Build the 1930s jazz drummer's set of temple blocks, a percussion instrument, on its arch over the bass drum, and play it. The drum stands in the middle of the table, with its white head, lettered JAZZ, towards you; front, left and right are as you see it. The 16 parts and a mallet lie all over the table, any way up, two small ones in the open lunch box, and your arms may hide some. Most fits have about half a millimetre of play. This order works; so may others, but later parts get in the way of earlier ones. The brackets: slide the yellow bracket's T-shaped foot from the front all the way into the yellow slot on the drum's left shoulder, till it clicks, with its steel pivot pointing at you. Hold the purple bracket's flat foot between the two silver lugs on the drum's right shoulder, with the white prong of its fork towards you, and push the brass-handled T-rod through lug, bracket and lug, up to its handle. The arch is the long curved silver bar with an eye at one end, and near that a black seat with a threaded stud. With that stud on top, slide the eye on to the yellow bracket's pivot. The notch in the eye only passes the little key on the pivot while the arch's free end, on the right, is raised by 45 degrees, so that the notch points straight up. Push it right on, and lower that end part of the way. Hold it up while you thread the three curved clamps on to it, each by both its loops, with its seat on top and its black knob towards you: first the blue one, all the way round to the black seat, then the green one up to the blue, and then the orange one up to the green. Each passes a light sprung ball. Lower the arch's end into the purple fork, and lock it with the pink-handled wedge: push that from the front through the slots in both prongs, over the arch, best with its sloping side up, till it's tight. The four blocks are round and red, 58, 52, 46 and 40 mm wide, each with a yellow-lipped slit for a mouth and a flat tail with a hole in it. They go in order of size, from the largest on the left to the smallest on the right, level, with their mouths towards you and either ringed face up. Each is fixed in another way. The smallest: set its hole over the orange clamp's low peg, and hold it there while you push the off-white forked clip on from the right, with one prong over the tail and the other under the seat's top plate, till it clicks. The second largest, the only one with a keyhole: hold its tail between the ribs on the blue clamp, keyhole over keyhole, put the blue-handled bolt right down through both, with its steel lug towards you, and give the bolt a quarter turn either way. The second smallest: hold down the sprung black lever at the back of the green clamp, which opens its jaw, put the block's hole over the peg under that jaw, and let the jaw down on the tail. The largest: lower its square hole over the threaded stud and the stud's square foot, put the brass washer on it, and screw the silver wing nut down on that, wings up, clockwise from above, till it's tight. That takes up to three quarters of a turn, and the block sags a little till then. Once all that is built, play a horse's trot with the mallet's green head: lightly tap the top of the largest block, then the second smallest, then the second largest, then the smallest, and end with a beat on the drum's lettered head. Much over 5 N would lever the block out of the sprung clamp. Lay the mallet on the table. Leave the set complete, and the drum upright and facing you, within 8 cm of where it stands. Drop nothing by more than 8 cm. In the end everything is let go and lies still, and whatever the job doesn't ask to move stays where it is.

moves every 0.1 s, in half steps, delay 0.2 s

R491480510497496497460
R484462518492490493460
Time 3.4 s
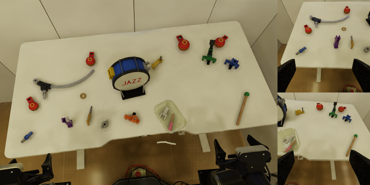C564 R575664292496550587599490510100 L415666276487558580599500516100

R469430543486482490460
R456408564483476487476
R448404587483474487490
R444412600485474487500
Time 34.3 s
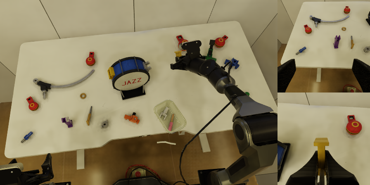C564 R539679383470564571595510531010 L415666276487558580599500516100

R445436538517518528491
R444434534516518530491
R441432533518518532491
R446436528517516528491
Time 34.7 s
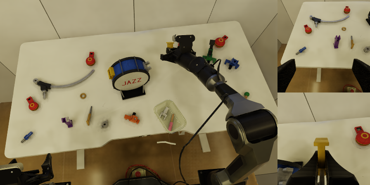C564 R529671388469554578595522522010 L415666276487558580599500516100

R443434523516514532491
R440430520517514534491
R449436517516512532491
R446432514515510534491
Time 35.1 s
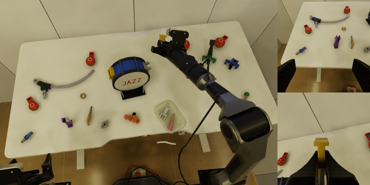C564 R519663392468544584592537516010 L415666276487558580599500516100

R441428510517510536491
R450434508516508530491
R444432505516508532491
R441426502515508535491
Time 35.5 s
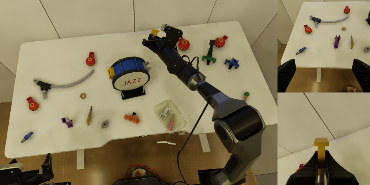C564 R510656393467534588584552512010 L415666276487558580599500516100

R454436501512508531491
R451434496510508536491
R446430493511510541491
R443428488509514546491 L500480508498502501460
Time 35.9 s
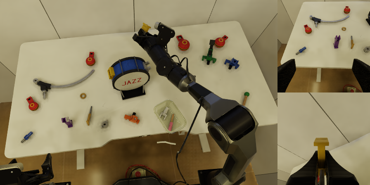C564 R501649393465525590575565511010 L415666276487558580599500516100

R439428482508514550491 L497458516496506501460
R447436481506512545491 L497436530493510502460
R458446480503512540491 L498426543493512504460
R464450481502510536491 L498422549493510504460
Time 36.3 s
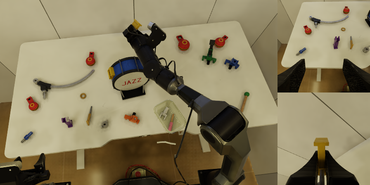C564 R491641390467515593557581507010 L415662277489560579599501513053

R468456480502510536491 L500426558493510504465
R467458476500510535491 L502430565492512506481
R468460474500510535491 L505434568494512507500
R468464472499510533491 L510440574494512507500
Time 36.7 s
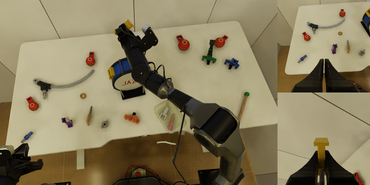C564 R485638387470511595542591503010 L415650285492564576600503508000

R471468471496510534491 L513446577494514507500
R472470469496510534491 L518450580494512505500
R472474467494510534491 L524456584494512505500
R471476464495510532491 L523460586496508507500
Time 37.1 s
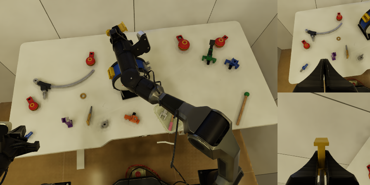C564 R479636382474510596525597497010 L417640296497567574600507499000

R471478463493510531491 L524466584496508507500
R472482461493510531491 L532472584496510505500
R473486457491510533491 L536476585496510505500
R473488457489510532491 L540480586496510505500
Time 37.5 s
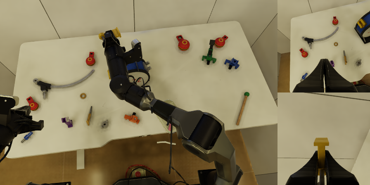C564 R474635376478511597509599490010 L421635309497570572599510493000

R473498455489508530491 L542486585496510505500
R475506455490508528491 L546490586498510506500
R477510456492508527491 L548494585498512506500
R483528460495508524491 L551498581498510506500
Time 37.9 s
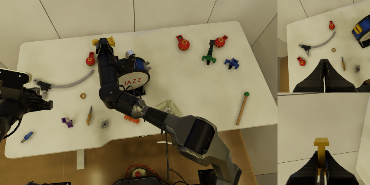C564 R470638369482516597492598482010 L427632322499572570598513487000

R487544465500508523491 L556506581496510507500
R490558468503508520491 L557504577498510506500
R491568473506506516491 L560508574498510506500
R491568473506506514491 L561512570498510506500
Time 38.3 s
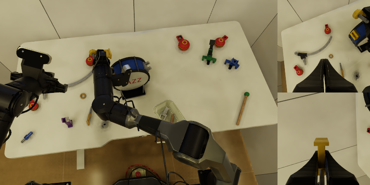C564 R468647363485519597479595479010 L435634335501574567597517481000

R493566473508504515491 L562516568500510506500
R495540482507504510491 L546512549501508504500
R493540481507504512491 L549514547501508502500
R492548479507504512491 L555516549501508502500
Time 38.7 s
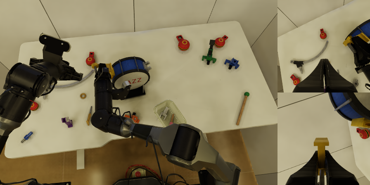C564 R467661358487517598472594480010 L444637345502576565595520475000

R493560475508504515491 L565522556501510504500
R493544479507502510491 L550518544501506504500
R492540483507502510491 L552522542501506504500
R494540484507502510491 L558524544501508504500
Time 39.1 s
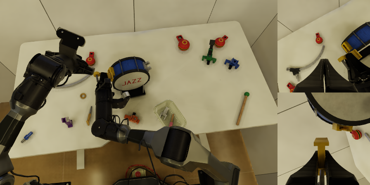C564 R467672355490516598466592481010 L452640353503576565593522470000

R494550484507502512491 L569530549501510504500
R496538491508502509491 L576536547499510504500
R500520500507500506491 L577540545501510504500
R500502506507500504491 L575540542501510504500
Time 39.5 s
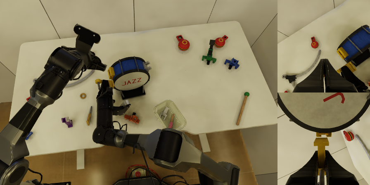C564 R467681353491515598460590482010 L461645359504577564591524466000

R499492504510500503491 L576542539501510504500
R499488504508500500491 L577544535501510504500
R501486504508502500491 L578546533501510504500
R501486504508502500491 L575546528503510505500
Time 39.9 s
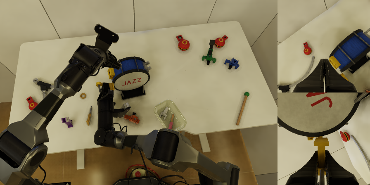C564 R467683353490515598459589482010 L473652365505578562588526461000

R501486504508502500491 L568542524503508505500
R501486504508502500491 L560536517503508503500
R501486504508502500491 L550528514501506502500
R501488504506502500491 L540522512
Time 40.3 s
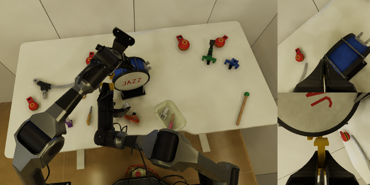C564 R467683353490515598459590482010 L483660369505578562585529456000

R501492502 L535518510502504501500
R501494502 L527516506
R502496501 L526514505501504502500
R500496500 L524512505
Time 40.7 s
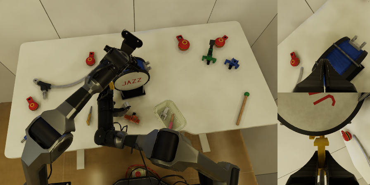C564 R467682353489513599460590484010 L488664370506579562584530454000

R500496500 L524512505
R502496501 L524512505
R500496500 L522512504
R500496500 L518508503
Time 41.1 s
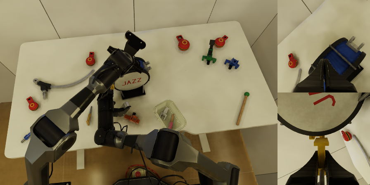C564 R467682353489513599460590484010 L490666371506579562583530453000

R502494501 L514504502
R500496500 L512502503
R500496500 L510500503
R500496500 L510502501
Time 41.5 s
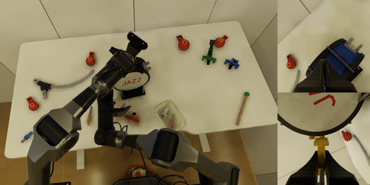C564 R467682353489513599460590484010 L491667371506579562583530453000

R500496500 L508502500
R500494500 L508502500
R502496501 L508502500
R502496501 L508502500
R500496500 L508502500
R500496500 L508502500
R500496500 L506502502
R500496500 L504500501
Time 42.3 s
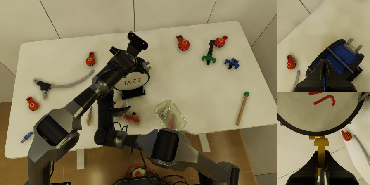C564 R467682353489513599460590484010 L492667371506578562583531453000

R502496501
R500496500
R502496501
R502496501
R502496501
R500496500
R502496501
R502496499
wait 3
R502496501
R502496499500500500491 L500510500500502500500
L502520501
L501530498
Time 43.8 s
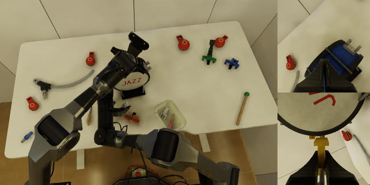C564 R467682353489513599459590484010 L492667372507578562583530453000

L499534496499502502500
L497536495497502503500
L495534494
L492540491492500506500
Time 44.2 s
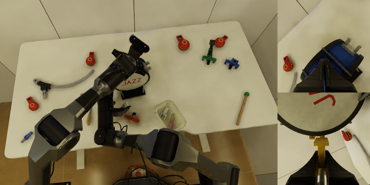C564 R467682353489513599459590484010 L493672372507578562582531452000

L489550488490498507500
L485556487487496511500
L484566485482496511500
L482572482482496513500
